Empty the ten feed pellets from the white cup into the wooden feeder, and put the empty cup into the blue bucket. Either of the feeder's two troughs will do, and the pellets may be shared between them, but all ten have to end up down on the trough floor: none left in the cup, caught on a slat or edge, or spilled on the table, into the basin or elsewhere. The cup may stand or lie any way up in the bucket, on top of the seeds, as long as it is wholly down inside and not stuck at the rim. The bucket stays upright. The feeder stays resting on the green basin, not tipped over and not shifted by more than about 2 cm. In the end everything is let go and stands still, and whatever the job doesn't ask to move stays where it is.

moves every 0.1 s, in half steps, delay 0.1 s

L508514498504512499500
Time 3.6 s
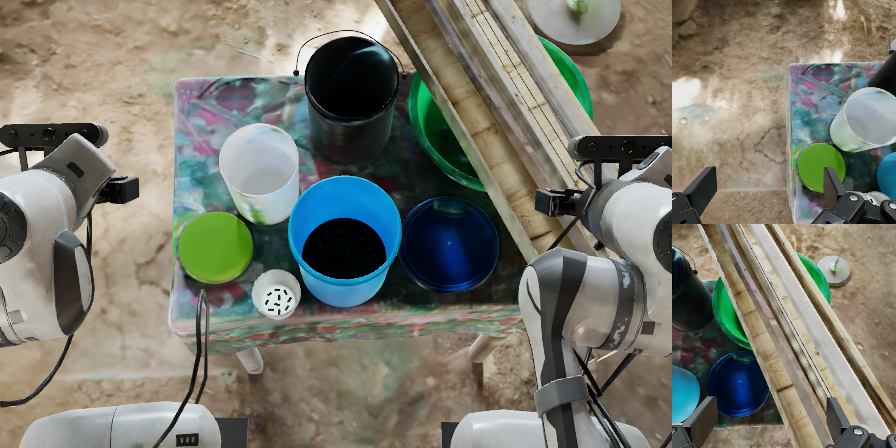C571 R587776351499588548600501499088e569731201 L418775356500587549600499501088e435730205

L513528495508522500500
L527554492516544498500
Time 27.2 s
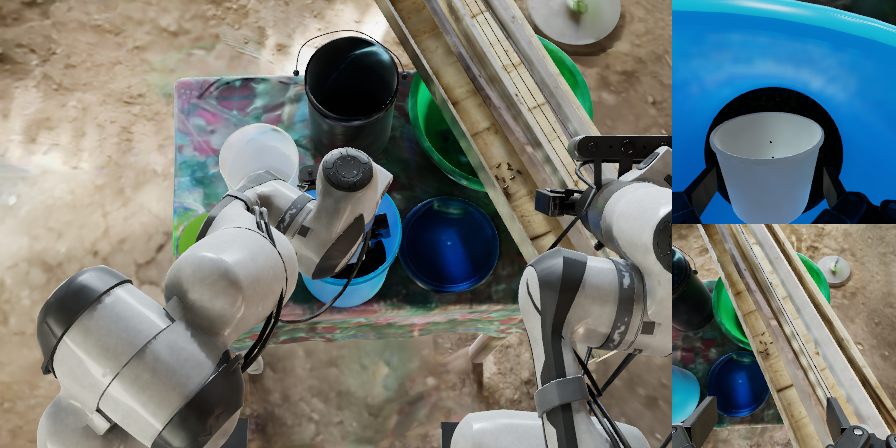C571 R587776351499588548600501499088e569731201 L506848356499600502598500518088e452706282

L499362494
L498340492495494495500
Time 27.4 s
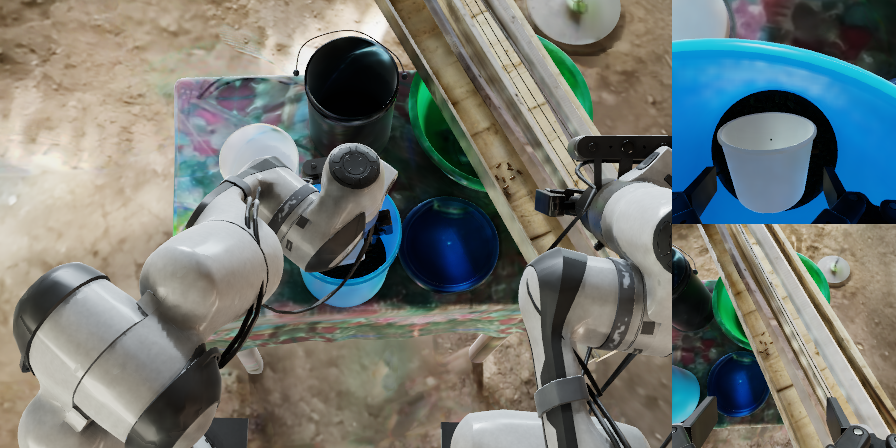C571 R587776351499588548600501499088e569731201 L507840356497600502599502517088e443705283

L494330491494494493500
L492328492497494495500
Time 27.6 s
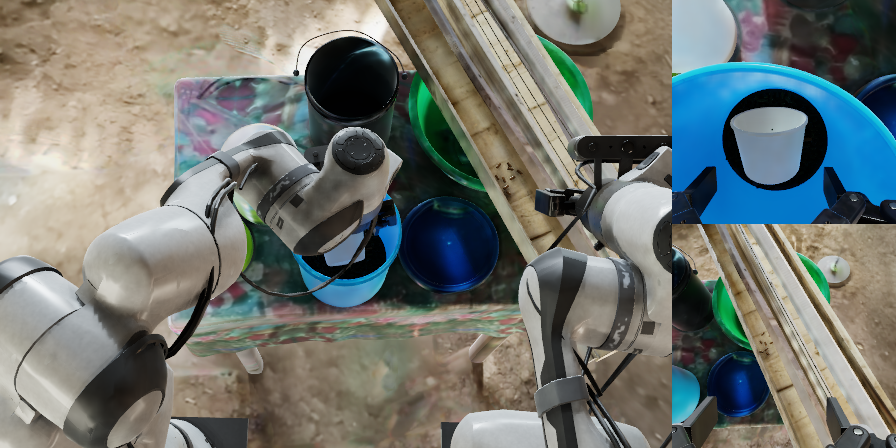C571 R587776351499588548600501499088e569731201 L507828356499600500598501517088e430704284

L490330492e389510483
L490384494e436506482
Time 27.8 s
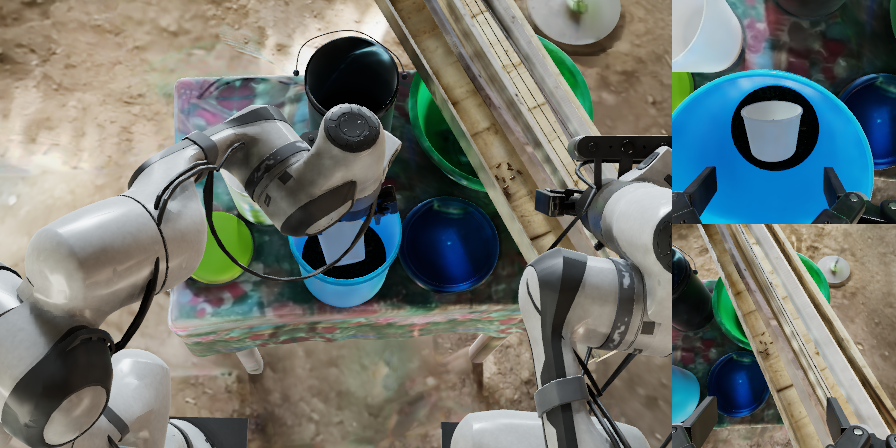C571 R587776351499588548600501499088e569731201 L507818356501600499598499518088e422705284

L491438496
L489484496502496508500
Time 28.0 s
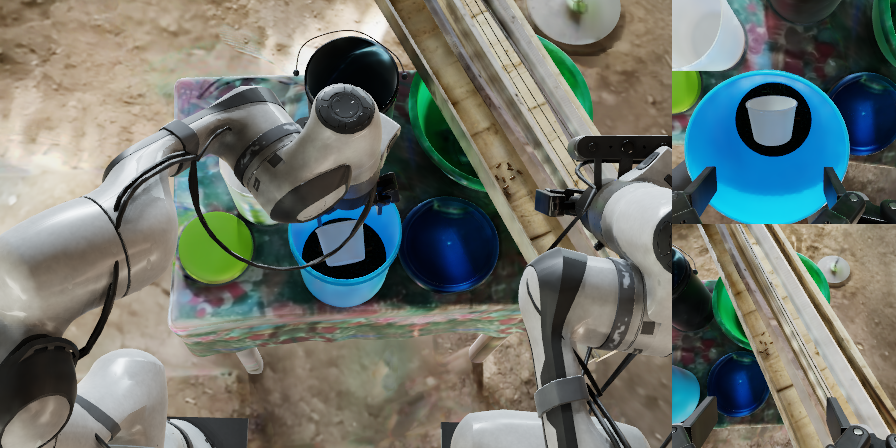C571 R587776351499588548600501499088e569731201 L507806355504600499598496518088e415706283

L491506496502498510500
L491510498502498510500
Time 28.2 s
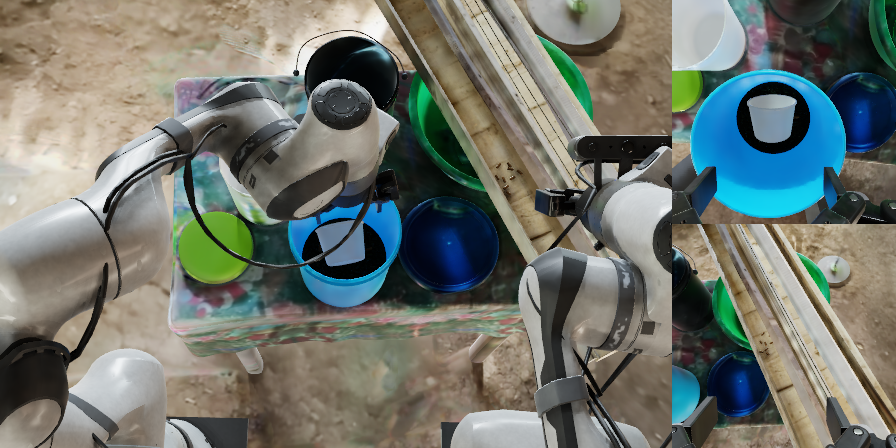C571 R587776351499588548600501499088e569731201 L507805355504600499598497518088e415706282

L492508502502496508500
L494508501502496508500
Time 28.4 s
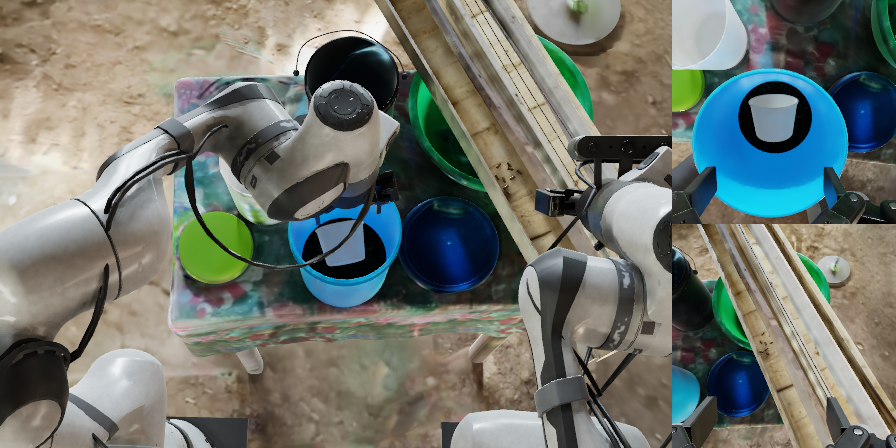C571 R587776351499588548600501499088e569731201 L506806355502600499598498519088e415706282

L497506503
L499504502
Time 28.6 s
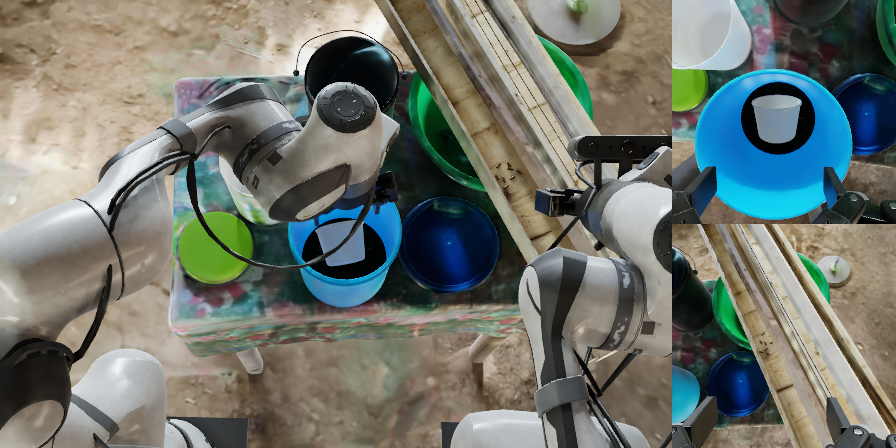C571 R587776351499588548600501499088e569731201 L506806355501600499598499519088e416705282

hold
hold
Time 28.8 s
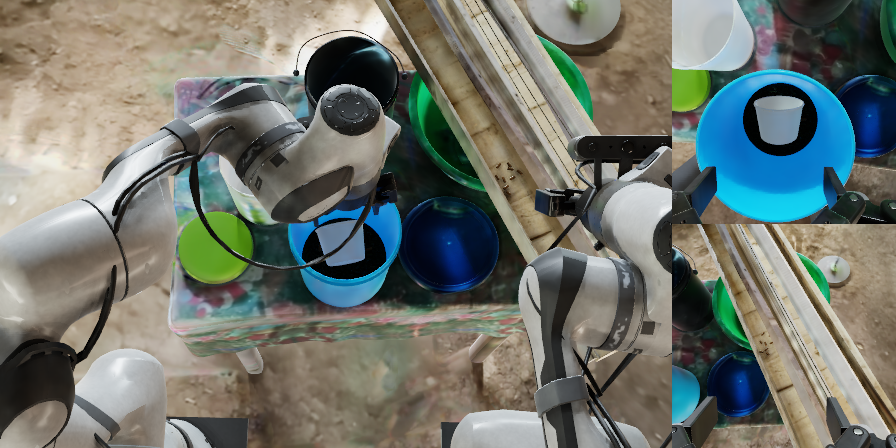C571 R587776351499588548600501499088e569731201 L505807355499600500598501520088e416705282

L502496501
L502496501
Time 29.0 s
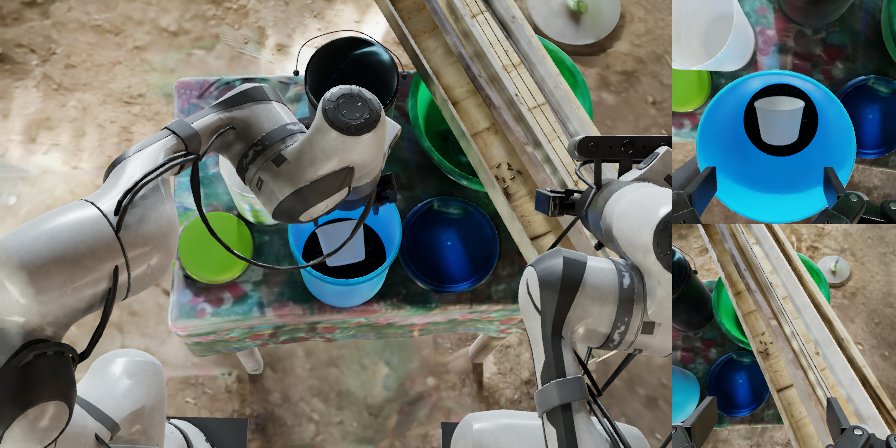C571 R587776351499588548600501499088e569731201 L506807355499600500598501520088e417705282

hold
hold
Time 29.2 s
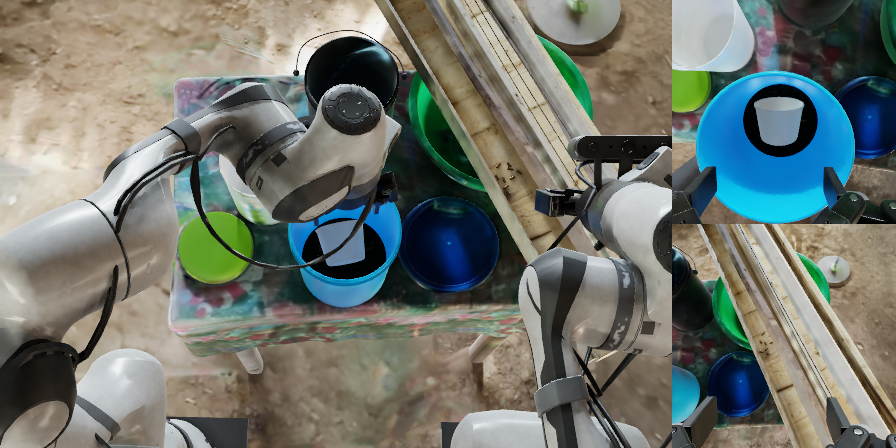C571 R587776351499588548600501499088e569731201 L506807355500600500598500520088e417705282

hold
hold
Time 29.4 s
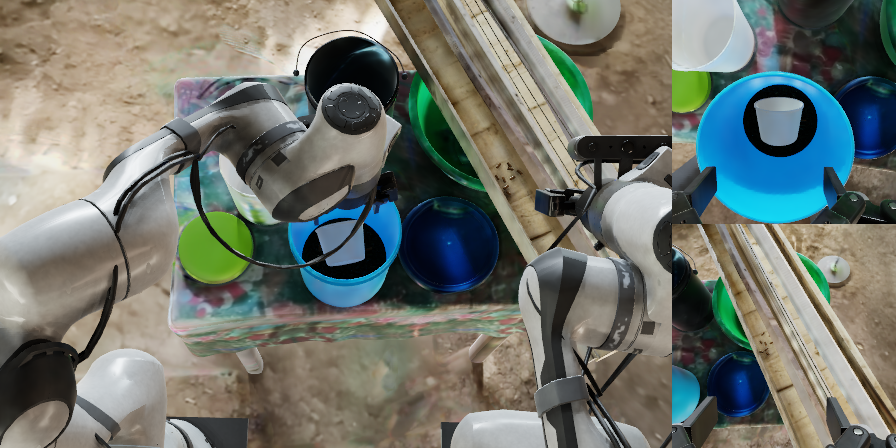C571 R587776351499588548600501499088e569731201 L506807355500600500598500520088e417705282

hold
hold
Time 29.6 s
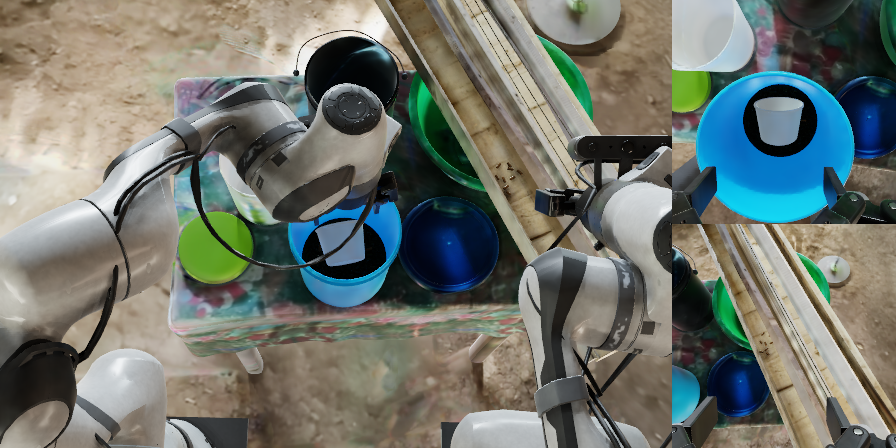C571 R587776351499588548600501499088e569731201 L506807355500600500598500520088e417705282

hold
hold
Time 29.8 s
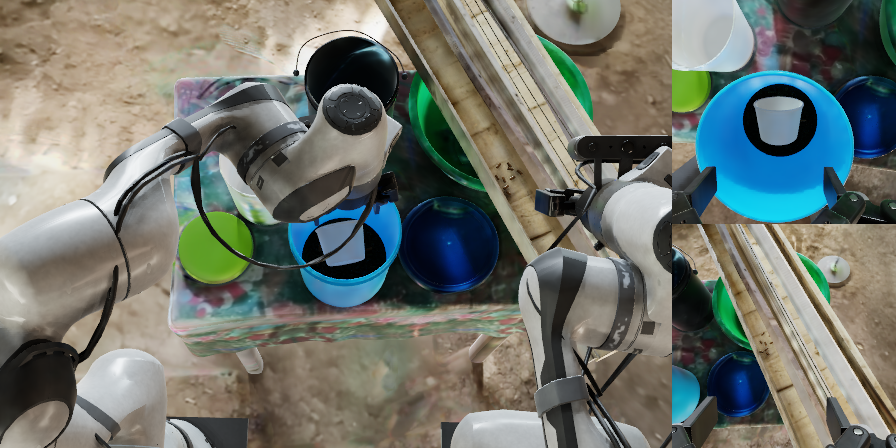C571 R587776351499588548600501499088e569731201 L506807355500600500598500520088e417705282

hold
hold
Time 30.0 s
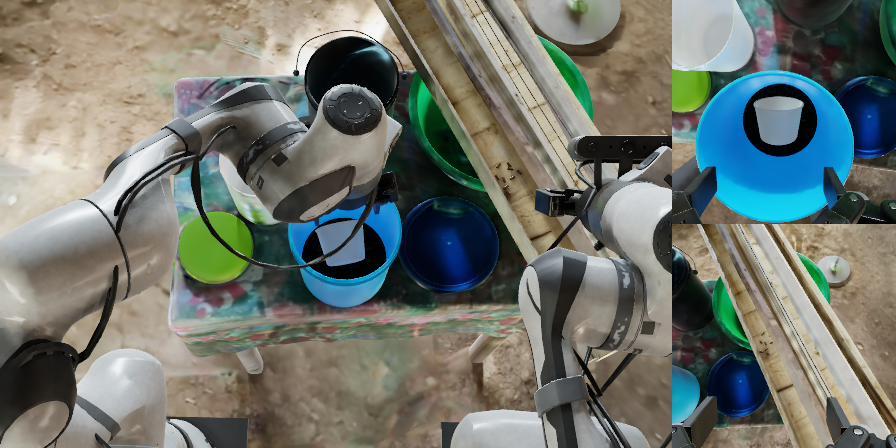C571 R587776351499588548600501499088e569731201 L506807355500600500598500520088e417705282

hold
hold
